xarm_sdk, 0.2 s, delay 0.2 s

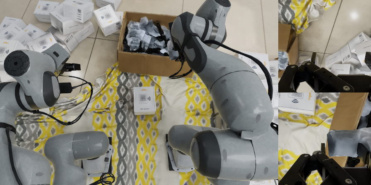R 421 -211 322, 2 25 -97, 99 10 5, 61. L 343 310 377, 43 2 -90, 0 100 2, 87. Camera -42 -7 1080, 33 -1 -94, -5 -100 -1
right.set_servo_cartesian([420.9, -210.8, 322.1, 177.2, -14.0, 96.4])
right.set_gripper_position(590)
left.set_servo_cartesian([342.7, 310.2, 377.1, 178.7, 25.5, 179.2])
left.set_gripper_position(848)

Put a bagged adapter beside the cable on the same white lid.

right.set_servo_cartesian([345.6, -311.7, 330.6, 177.5, -12.0, 93.5])
right.set_gripper_position(200)
